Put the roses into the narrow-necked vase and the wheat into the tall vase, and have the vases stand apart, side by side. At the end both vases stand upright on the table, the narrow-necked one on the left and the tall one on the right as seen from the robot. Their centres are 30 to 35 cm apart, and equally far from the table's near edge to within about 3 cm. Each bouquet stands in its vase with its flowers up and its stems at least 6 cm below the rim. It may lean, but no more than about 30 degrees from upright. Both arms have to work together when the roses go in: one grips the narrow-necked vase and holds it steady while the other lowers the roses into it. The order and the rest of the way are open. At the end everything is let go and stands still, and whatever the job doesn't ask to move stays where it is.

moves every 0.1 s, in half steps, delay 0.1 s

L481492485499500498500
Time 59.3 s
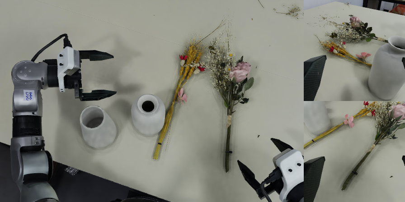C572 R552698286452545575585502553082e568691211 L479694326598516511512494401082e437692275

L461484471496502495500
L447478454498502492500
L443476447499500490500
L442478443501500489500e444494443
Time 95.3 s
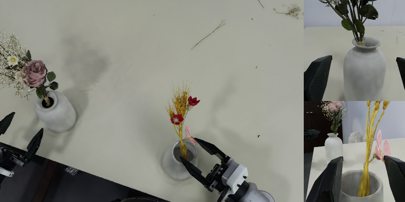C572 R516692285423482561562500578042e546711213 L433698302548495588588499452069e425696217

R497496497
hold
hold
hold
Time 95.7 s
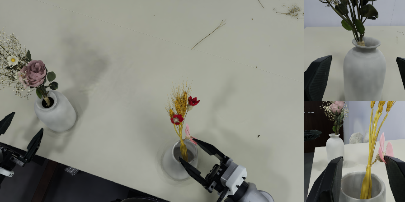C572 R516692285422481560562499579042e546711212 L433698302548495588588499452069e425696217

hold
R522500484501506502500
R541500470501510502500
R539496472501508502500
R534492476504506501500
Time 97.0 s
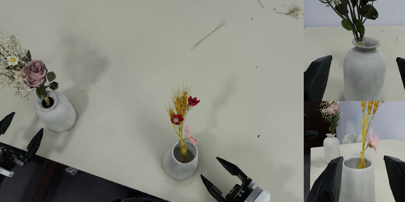C572 R527692276428479566568499573042e546709202 L433698302548495588588499452069e425696217

R517500493498504501500
R513500496
R508500498
R504500499
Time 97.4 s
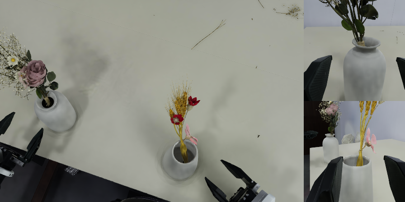C572 R529691275429479567569500573042e546709201 L433698302548495588588499452069e425696217

R504502499
R504502501
R504502501
R504500501
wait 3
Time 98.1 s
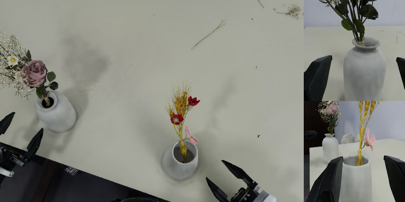C572 R530691275429479567569500572042e546709201 L433698302548495588588499452069e425696217

hold
hold
hold
hold
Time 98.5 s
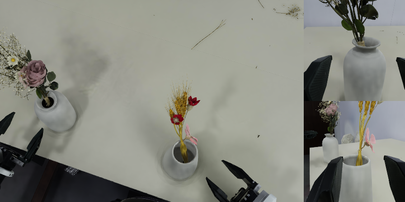C572 R530691275429479567569500572042e546708201 L433698302548495588588499452069e425696217

hold
hold
hold
hold
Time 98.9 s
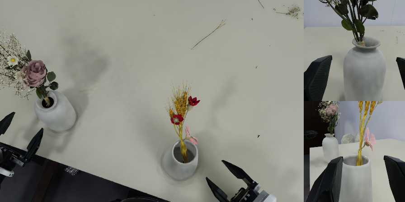C572 R530691275429479567569500572042e546708201 L433698302548495588588499452069e425696217

hold
hold
hold
hold
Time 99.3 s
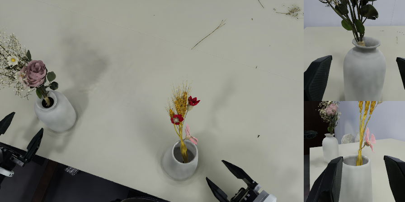C572 R530691275429479567569500572042e546708201 L433698302548495588588499452069e425696217

done
